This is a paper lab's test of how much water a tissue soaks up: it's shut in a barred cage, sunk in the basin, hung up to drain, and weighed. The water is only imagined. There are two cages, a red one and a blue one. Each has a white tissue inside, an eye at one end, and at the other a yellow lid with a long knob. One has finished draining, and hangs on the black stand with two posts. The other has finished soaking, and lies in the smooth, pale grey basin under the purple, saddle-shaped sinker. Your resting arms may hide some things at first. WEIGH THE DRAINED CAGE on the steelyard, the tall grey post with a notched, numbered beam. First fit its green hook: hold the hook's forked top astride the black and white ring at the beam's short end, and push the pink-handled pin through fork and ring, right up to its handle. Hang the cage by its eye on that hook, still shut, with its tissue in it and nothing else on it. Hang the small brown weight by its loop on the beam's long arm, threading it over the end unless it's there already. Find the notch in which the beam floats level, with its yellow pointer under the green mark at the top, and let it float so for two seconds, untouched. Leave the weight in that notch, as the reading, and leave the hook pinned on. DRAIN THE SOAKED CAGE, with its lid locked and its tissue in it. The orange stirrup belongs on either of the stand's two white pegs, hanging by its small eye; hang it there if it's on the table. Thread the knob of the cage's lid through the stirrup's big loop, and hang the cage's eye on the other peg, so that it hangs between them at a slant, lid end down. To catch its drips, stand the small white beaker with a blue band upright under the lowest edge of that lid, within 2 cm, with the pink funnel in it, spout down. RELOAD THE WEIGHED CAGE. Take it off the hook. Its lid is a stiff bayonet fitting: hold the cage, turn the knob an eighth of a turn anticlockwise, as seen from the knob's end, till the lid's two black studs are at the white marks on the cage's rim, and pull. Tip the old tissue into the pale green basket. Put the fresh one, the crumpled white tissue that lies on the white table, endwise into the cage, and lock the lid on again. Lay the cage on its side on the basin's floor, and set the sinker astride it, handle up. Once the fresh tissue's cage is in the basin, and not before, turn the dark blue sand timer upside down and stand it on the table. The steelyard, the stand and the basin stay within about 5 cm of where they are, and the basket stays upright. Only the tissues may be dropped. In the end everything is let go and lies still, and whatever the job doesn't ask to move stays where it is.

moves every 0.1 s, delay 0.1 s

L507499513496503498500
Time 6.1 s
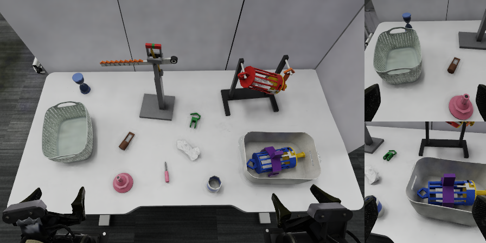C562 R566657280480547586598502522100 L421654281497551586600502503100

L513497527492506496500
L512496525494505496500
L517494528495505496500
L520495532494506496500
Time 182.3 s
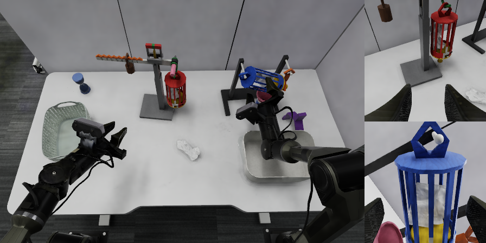C562 R560667366495505600545411507086 L452655325541546578589500454033

R480488477496492514500
R472488481493489518500
R468492483491487518500
R465495484490486518500
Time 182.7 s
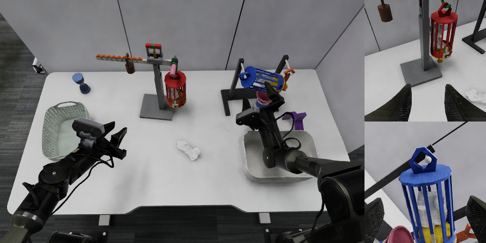C562 R552663360483509598560422517086 L452655325541546578589500454033

R465495485490486518500
R464496488490486518500
R464496491491486518500
R463497496491485518500
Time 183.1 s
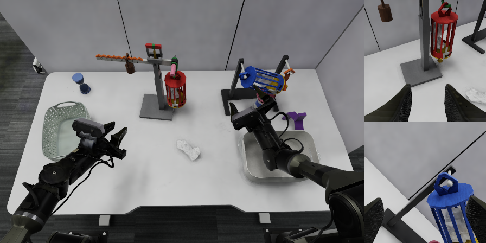C562 R542663356469514594570437533086 L452655325541546578589500454033

R462497499491485518500
R461501503490485517500
R460508506489485516500
R460513509489484515500
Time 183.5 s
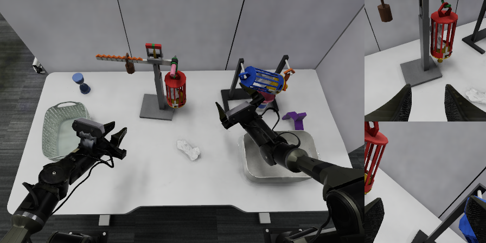C562 R528662358450515585575458551086 L452655325541546578589500454033

R459514510489484515500
R459513510489484516500
R461510510490485516500
R472506506494489511500
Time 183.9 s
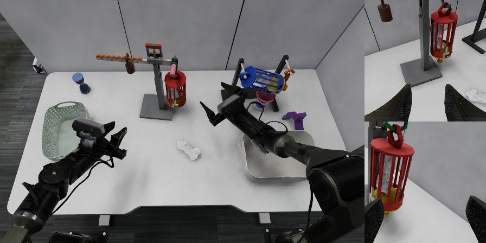C562 R517667362437517576572477565086 L452655325541546578589500454033

R475504505495490510500
R476504505496490509500
R476503505495491510500
R481503502496492508500
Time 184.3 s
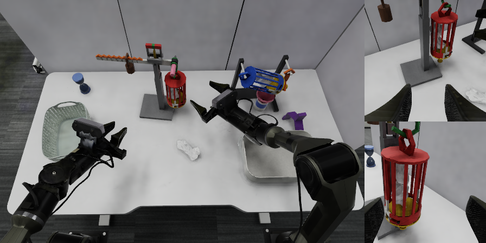C562 R510670365429514569568489573086 L452655325541546578589500454033

R484502501497493506500
R486501501498494505500
R487500501498495505500
R488500501498495504500
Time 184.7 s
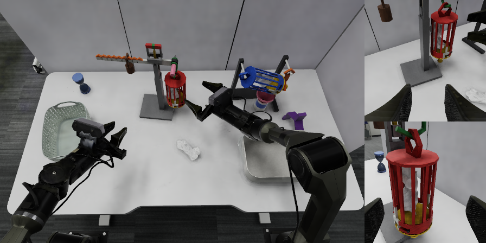C562 R505671366425512564564496576086 L452655325541546578589500454033

R489500500499495504500
R490501500499495504500
R490501500499495504500
R492500499499496503500
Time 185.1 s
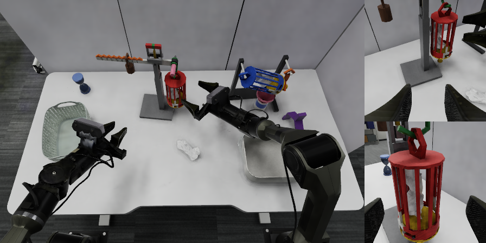C562 R502672367421511561561501579086 L452655325541546578589500454033

R495498498
R497497497
R497498497
R498498498
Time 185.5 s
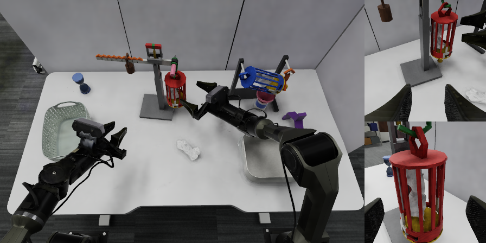C562 R502672367421510560561502579086 L452655325541546578589500454033

R498498498
R498498498
hold
hold
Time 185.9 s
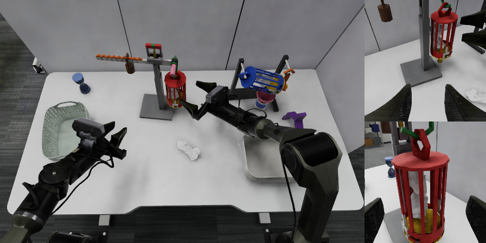C562 R501672366420510559560501580086 L452655325541546578589500454033

hold
hold
R489500506
R481501512
R483502511
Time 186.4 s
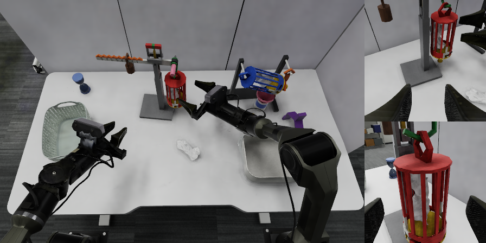C562 R498671367419508558558501581086 L452655325541546578589500454033

R486504512
R489505513
R490505514499502499500
R493505511
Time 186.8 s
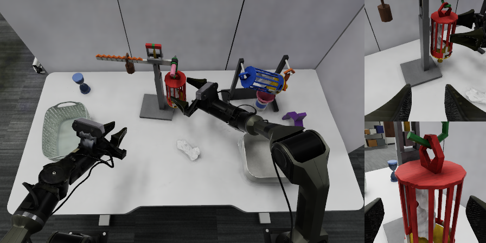C562 R492672371418508557557500582086 L452655325541546578589500454033

R496504510498503499500
R496504509498503499500
R496504509498503499500
R496504509
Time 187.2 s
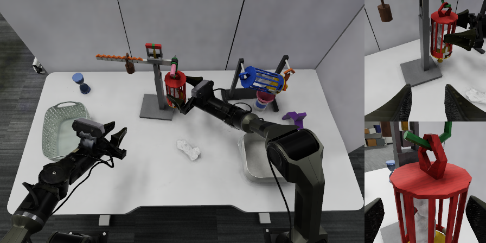C562 R490672372419508558558499582086 L452655325541546578589500454033

R496504509
R498504507
R501504505
R502503504
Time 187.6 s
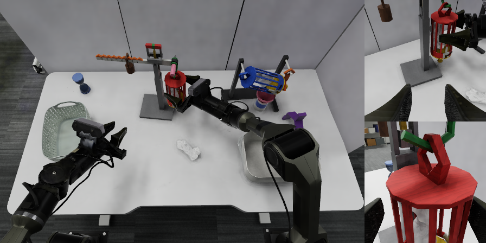C562 R488672373419508558558499582086 L452655325541546578589500454033

R503503504
R502503504
R502503504
R502503504
R501501502499501500460
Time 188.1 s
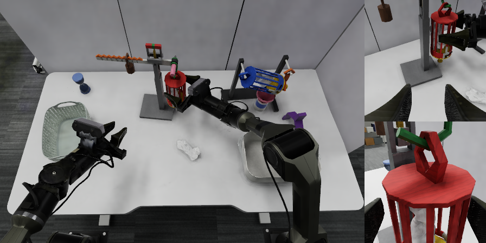C562 R488673374420510559559500581086 L452655325541546578589500454033

R501501501500500500460
R500500501500500500460
R500500500500500500460
R500499500500500500460
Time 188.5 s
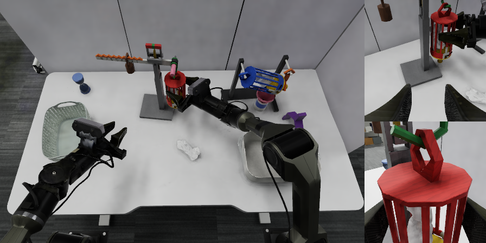C562 R488673375420510559559500580071 L452655325541546578589500454033

R500500500500500500460
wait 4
R500495501
R500491502501500501490
R500487502
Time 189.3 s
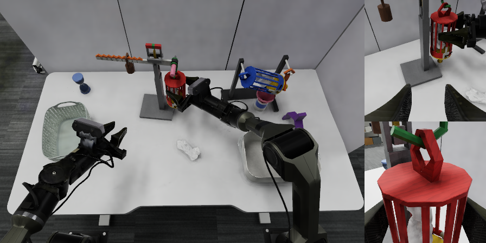C562 R488673375420510559560501580071 L452655325541546578589500454033

R500485501502501501490
R500486496
R499487491
R498488488
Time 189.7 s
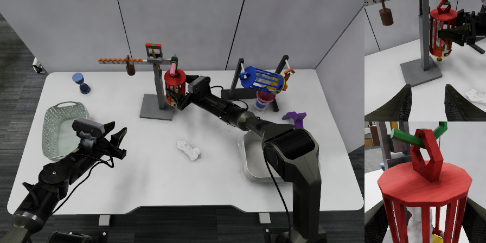C562 R488670375421509560560501580071 L452655325541546578589500454033

R499491486
R499490486
R499489486
R498489485
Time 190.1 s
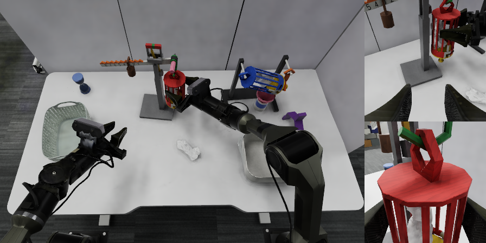C562 R488669371421509561561502579071 L452655325541546578589500454033

R498489484
R498490486
R497492487
R497494487
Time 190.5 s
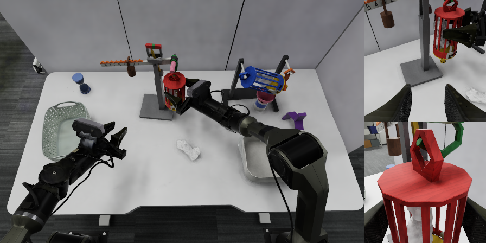C562 R488668368421509561561502579071 L452655325541546578589500454033

R498494487
R499492487
R500490489
R499489491
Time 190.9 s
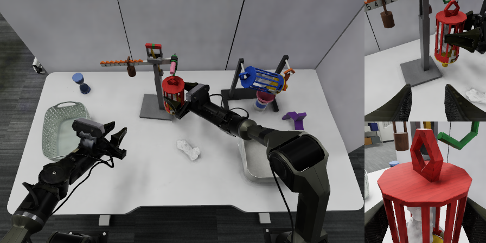C562 R487669365421511561561502579071 L452655325541546578589500454033

R500489494
R500489495502499501490
R500489496502499501490
R500489496502499502490
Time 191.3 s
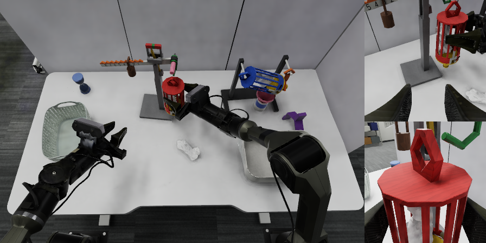C562 R487668365421511561561501579071 L452655325541546578589500454033

R500491496
R499493497
R499495497
R499496498
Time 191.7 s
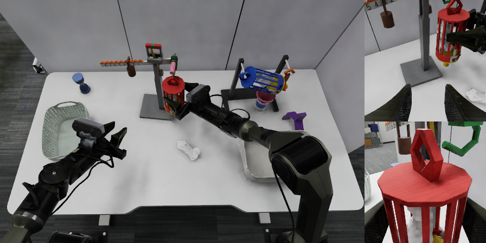C562 R487667364421509561561501579071 L452655325541546578589500454033

R499498499
hold
hold
hold
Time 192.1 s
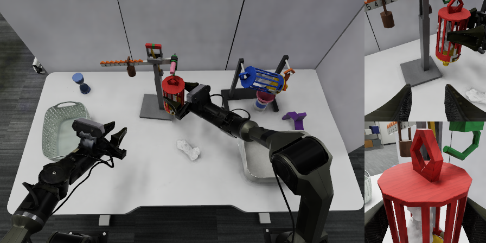C562 R487666364421509560561501580071 L452655325541546578589500454033

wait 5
R499500488498501501490
R499500476496502503490
R500499473490505506490
R501497478485508510490
R504495484482510512490
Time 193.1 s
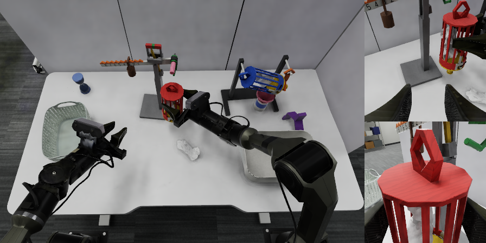C562 R486665354422509562563513577071 L452655325541546578589500454033

R505498487479511512490
R506501487478511512490
R506503486478511512490
R506503486478511512490
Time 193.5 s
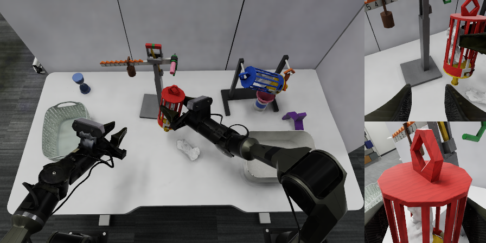C562 R486663349428513568567538564071 L452655325541546578589500454033

R506503485477511512490
R506503486477511512490
R506504485477510511490
R507505487478510511490
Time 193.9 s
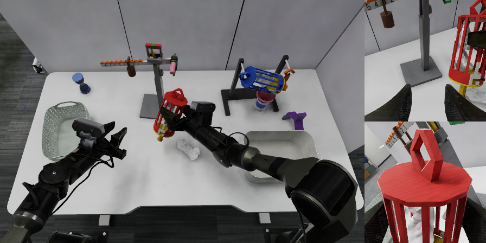C562 R487662345433519572567557547071 L452655325541546578589500454033

R508506488478510511490
R510507490477511511490
R511508492477511510490
R513509494477511510490
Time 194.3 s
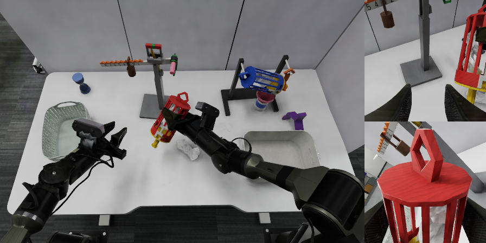C562 R490662341439527575563574524071 L452655325541546578589500454033

R513509495477510510490
R514509497477510510490
R514508498477510511490
R515506501477510511490
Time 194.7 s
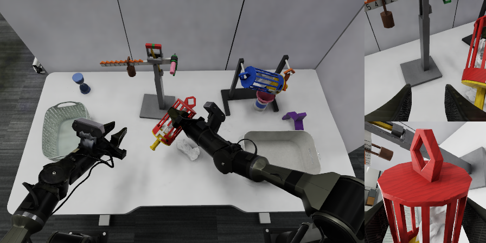C562 R494664339444539573556583498071 L452655325541546578589500454033

R516504504478510512490
R515502504478510513490
R514501503478509513490
R511498501479507514490 L507491498499505500500
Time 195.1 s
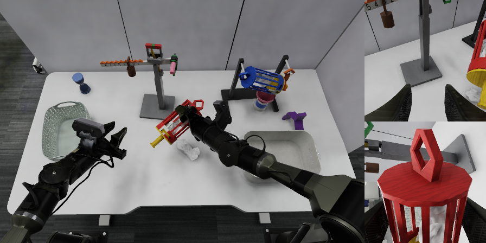C562 R499665340447549570543586473071 L452655325541546578589500454033

R508496499480506515490 L514481497498510500500
R505493498481505516490 L522471495497515499500
R503490496481504518490 L526466493496519500500
R502492497486503513490 L519476494496514500500
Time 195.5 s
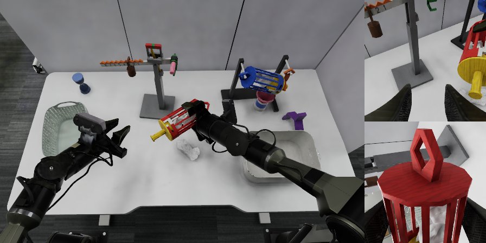C562 R502664340445554563526584452071 L458647324552548571581498442033

R499488496487501514490 L518476494496514500500
R498486496487501515490 L519475495496514500500
R498487496490500512490 L516478496497512500500
R497482495489500515490 L519475494496514500500
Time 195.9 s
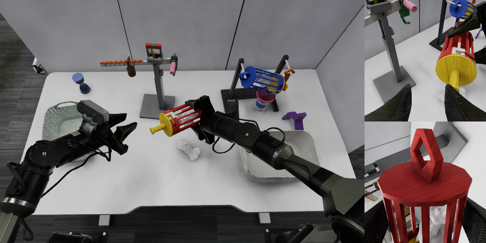C562 R502661340440554559513579440071 L464639322563550559571495429033

R496478495487500518490 L522471494496516500500
R495473494486500521490 L522469494496516499500
R494469493487499522490 L520472493496515499500
R495477494491498515490 L514484495497510500500
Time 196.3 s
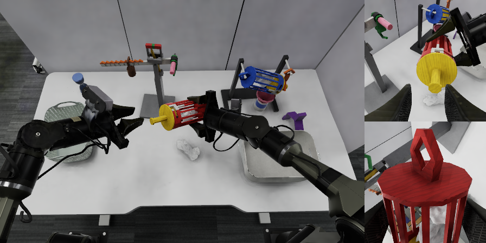C562 R502654339432549554497572431071 L470630321572552546558491419033

R495485496495498509490 L508493496498505500500
R496492497497498505490 L503498498
R497495497498498503490 L502498499
R497495497498498503490 L502498500
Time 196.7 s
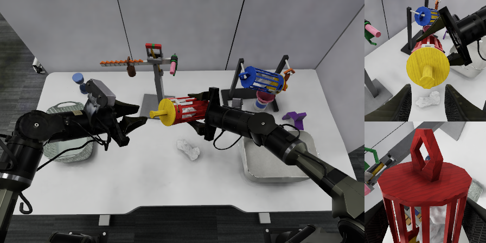C562 R502652339430547553493570429071 L472629320574552543555490417033

R497495498498498503490 L501498500
R498496498499498503490
R499497499
hold
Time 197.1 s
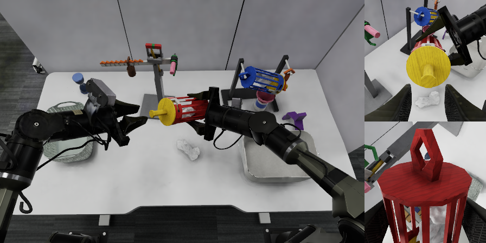C562 R501651338427546551492568427071 L472628320574552542555490417033

hold
hold
hold
hold
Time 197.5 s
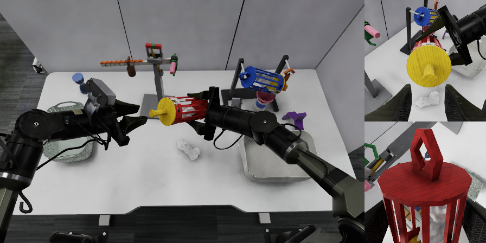C562 R501651338427546551492568428071 L472628320574552542555490417033

hold
L508505503
L513509506
L511509507
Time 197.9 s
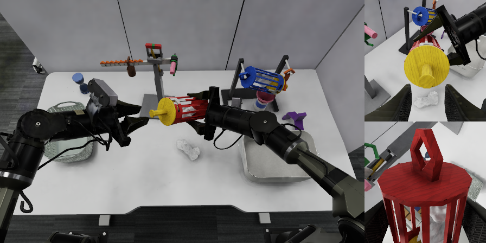C562 R501651338427546551492569428071 L475629320575552541553490416033

L509510509501498499500
L508511508
L508511508
L506508506
